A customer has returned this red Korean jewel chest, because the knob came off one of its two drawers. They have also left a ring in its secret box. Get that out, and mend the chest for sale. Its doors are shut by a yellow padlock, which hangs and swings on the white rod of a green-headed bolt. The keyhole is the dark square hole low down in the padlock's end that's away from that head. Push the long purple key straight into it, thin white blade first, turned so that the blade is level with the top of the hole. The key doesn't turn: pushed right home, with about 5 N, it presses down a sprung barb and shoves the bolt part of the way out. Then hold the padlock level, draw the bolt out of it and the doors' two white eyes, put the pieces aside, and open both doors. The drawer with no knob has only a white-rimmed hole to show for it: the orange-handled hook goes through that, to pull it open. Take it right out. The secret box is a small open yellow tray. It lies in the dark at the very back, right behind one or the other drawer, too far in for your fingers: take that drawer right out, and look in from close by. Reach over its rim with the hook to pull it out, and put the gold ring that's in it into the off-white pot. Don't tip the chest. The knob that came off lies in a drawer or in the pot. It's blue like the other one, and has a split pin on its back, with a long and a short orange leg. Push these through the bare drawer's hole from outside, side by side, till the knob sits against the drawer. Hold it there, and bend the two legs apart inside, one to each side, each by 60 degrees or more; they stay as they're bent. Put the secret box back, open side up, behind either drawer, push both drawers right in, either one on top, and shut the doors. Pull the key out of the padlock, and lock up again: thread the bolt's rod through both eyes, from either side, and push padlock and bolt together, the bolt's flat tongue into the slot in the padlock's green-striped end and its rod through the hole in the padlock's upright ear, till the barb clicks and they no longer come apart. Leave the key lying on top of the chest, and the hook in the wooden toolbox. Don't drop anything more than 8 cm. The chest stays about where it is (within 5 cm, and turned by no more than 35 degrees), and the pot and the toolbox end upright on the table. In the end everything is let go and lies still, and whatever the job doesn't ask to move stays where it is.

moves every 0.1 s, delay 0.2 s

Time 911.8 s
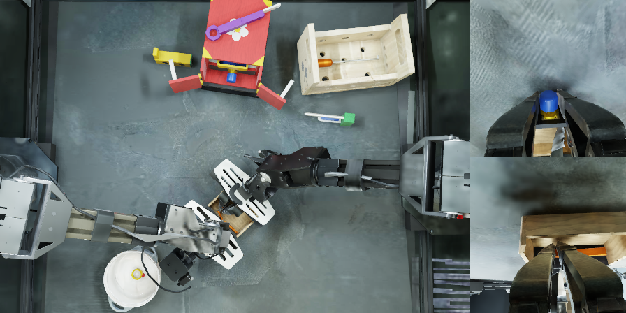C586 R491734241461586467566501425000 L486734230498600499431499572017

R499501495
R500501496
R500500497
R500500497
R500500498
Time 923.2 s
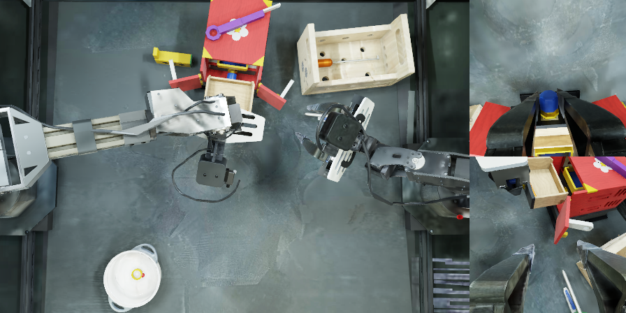C586 R526690275428556541542489590043 L489709282500600508401499513017

R498499501493508504500
R496499500497503501500
R495499498
R495500498
R494500499
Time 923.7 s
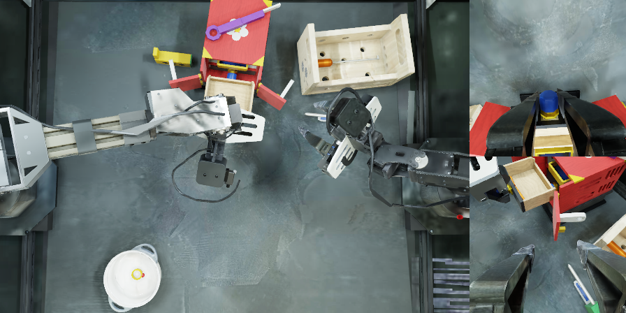C586 R528689278431557545556503583043 L489709282500600508401499513017

R494500499
R495501498
R497501498
R498500499
hold
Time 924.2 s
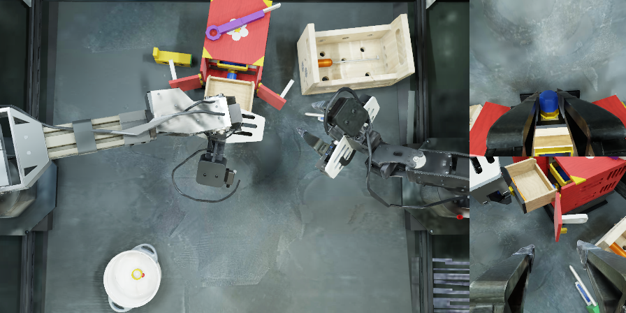C586 R527689277431557544555503583043 L489709282500600508401499513017

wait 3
L500500505501500499490
L499502510503500499490
L498502509
L497502510
L496503509
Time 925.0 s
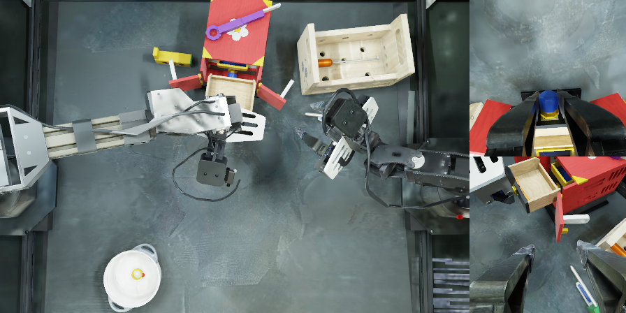C586 R526689277431557544555502583043 L490709283502600510401500514017

L497503510
L498502511
L499502510
L500500510
L500499507
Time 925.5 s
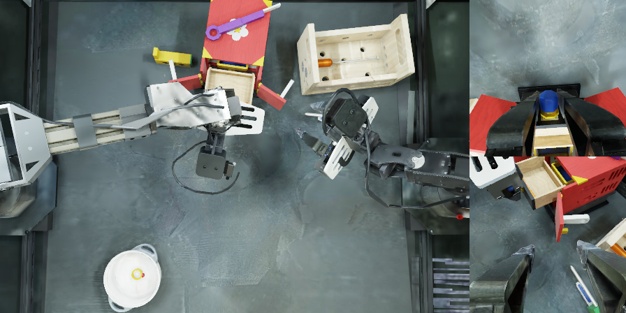C586 R526689277431557544555502583043 L490709286501599510401500514017

L499500505
L499500503
L499500503
L499500502
L499499502
L499499502
hold
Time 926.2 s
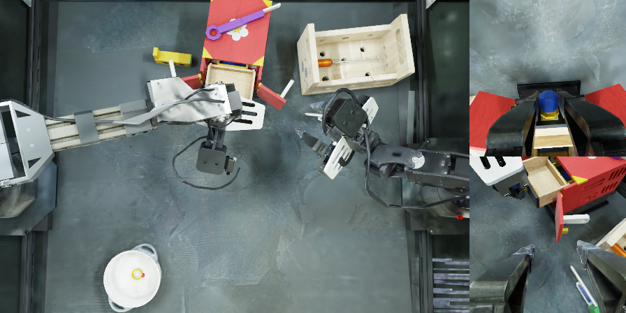C586 R526689277431557544555502583043 L490709288501599510401500513017

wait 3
L500500500501500500490
L500500501
L501500501
L501500501
L501499504
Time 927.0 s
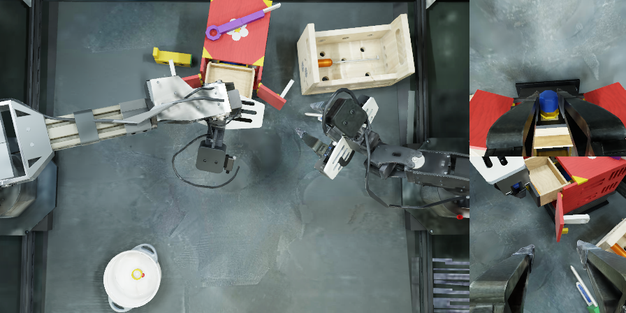C586 R526689277431557544555502583043 L489709289501599511401500513017

L501500505
L501501508
L501501509
L500500506
L501501506
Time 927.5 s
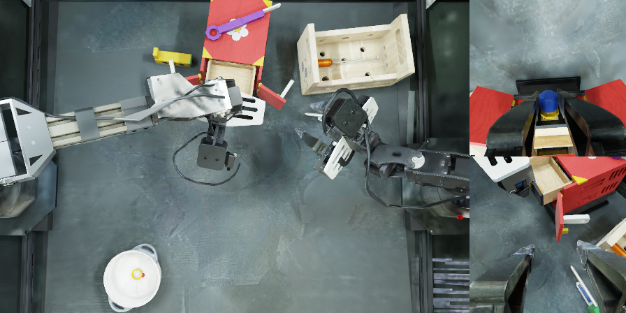C586 R526689277431557544555502583043 L490709290502599511401500513017

L501501507
L501501506
L500500504
hold
hold
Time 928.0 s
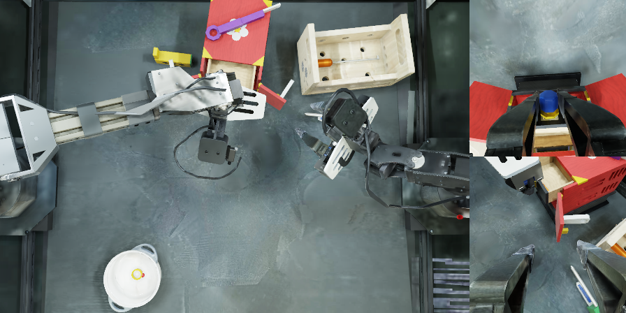C586 R526689277431557544555503583043 L490709293501599511401500513017

hold
L501501504
L501501506
L501501507
L501501507
L501501507
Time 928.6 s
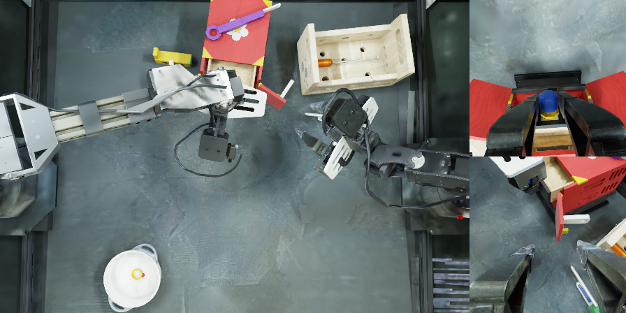C586 R526689277431557544555503583043 L491709294501599511401500513017

L500501506
L500501507
L501500507
L501500506
L501500506
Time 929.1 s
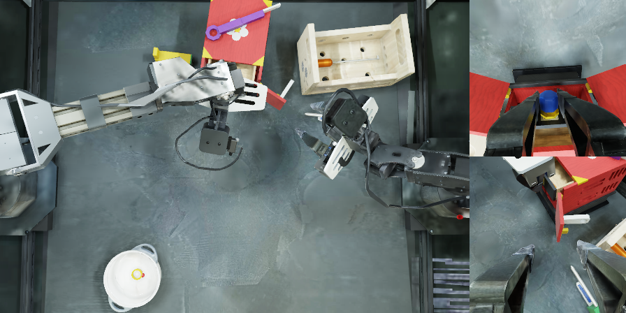C586 R526689277431557544555503583043 L491709297501599511401500513017

L501500507
L501501506
L501501507
L501500507
L501500506
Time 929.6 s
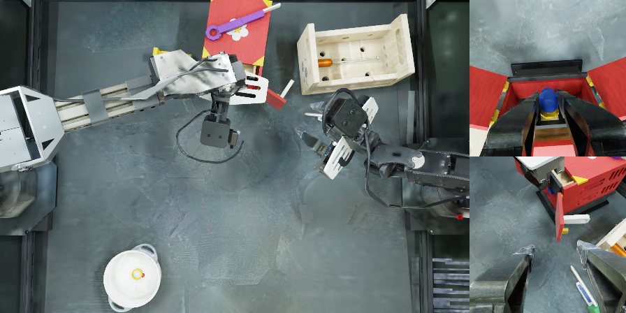C586 R526689277431557544555503583043 L491710300501599511401500513017

L501500506
L501500506
L501500506
L501500506500500499490
L501501507
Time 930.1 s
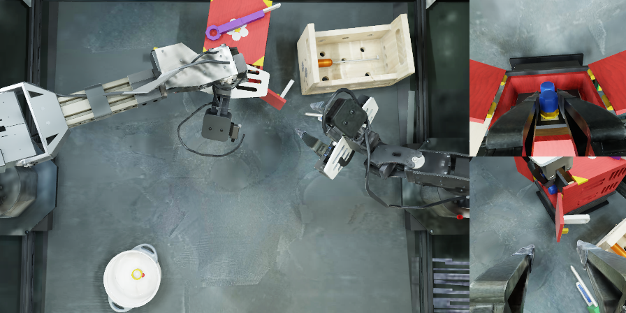C586 R526689277431557544555503583043 L492710303501599511401500513017

L501500506
L502500507
L502500507
L501500507
L500499504
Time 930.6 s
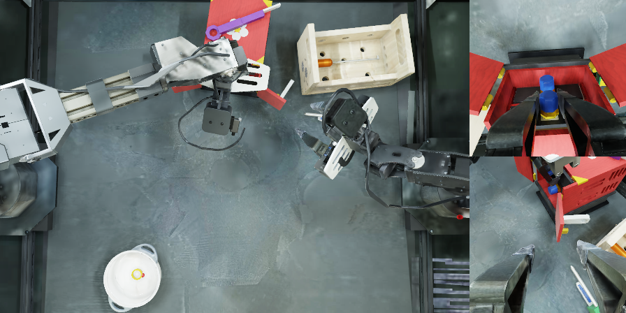C586 R526689277431557544555503583043 L492710306502599512401500513017

hold
hold
hold
L501500500500500500516
L501500500500500500516
L500500500500500500514
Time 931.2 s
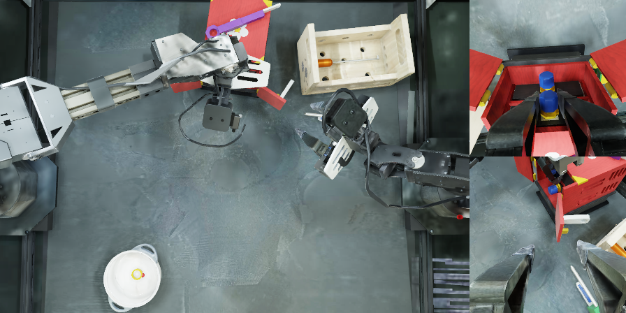C586 R526689277431557544555503583043 L492710307502599511401500513018

hold
hold
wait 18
R495502509496502494500 L499494489
R490504518491504488500 L497488479
R486504526487508485500 L492476472500498499500
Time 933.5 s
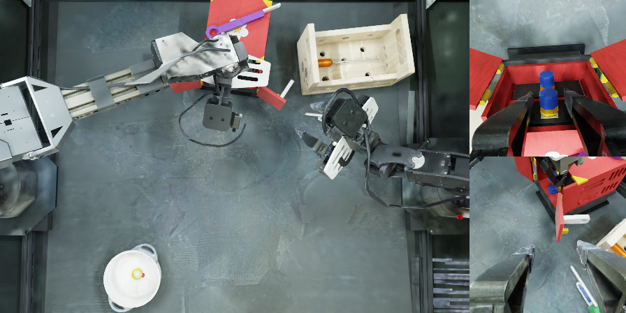C586 R526689277431558544554502584043 L492710307502599511401500513032

R485505527484510485500 L489465468500496497500
R489503517487508491500 L492471476500497497500
R490503514489507492460 L487471482499493497500
R488502515490505491460 L480469485499489496500
R489502516491505491470 L480469487499489496500
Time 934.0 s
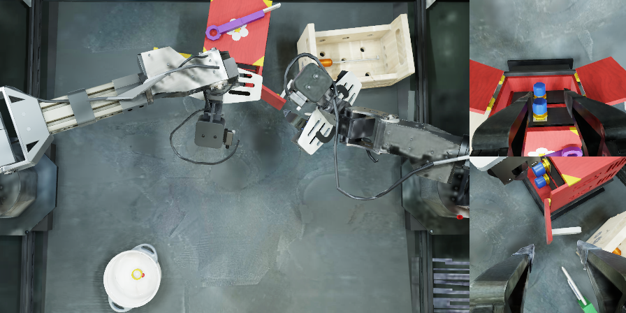C586 R520691287448576538560501580037 L487703298501599510400500508032

R490502519490505490490 L478468488498486495500
R489504520490505489500 L475468488497483495500
R491502516492505492500 L480474491498487496500
R493506512494504494500 L480476495497486496500
R494510510495503495500 L478477496496482496500
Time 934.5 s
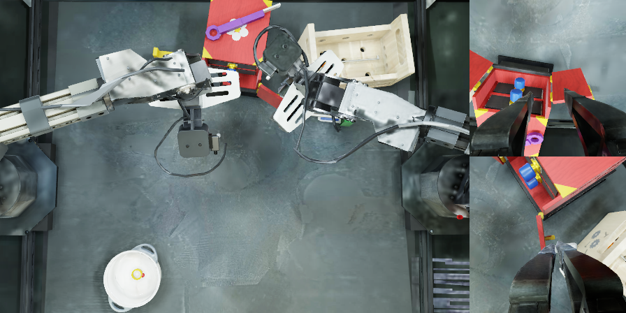C586 R515694294464588530565501576000 L477693293504600508401505488032

R496516507497502497500 L477475497496479494500
R498518505 L478476496496478494500
R498512503 L480479497496478494500
R501507502 L482482498496478495500
R503503501 L484485500496478495500
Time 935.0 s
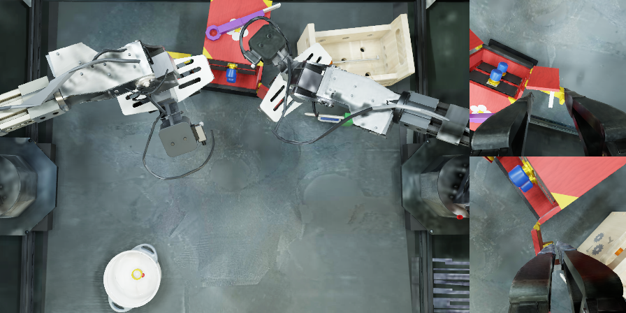C586 R512699297470592526567501574000 L468684290508600504409509460032

R503502501 L485487501496478495500
R503502501 L488489501496478494500
R503501501 L489491502496478494500
R502500501 L492494503496479495478
L494496504496479495478
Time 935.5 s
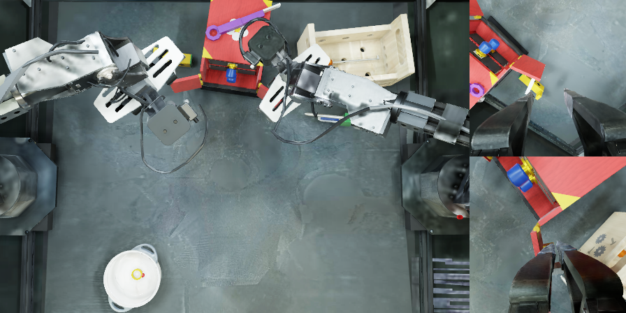C586 R512701297470592526567501574000 L461679289514599502428511432032

L496498506496478494476
L498500506495478494488
L500502508496478494500
L501505509496478495500
L504507509496478495500
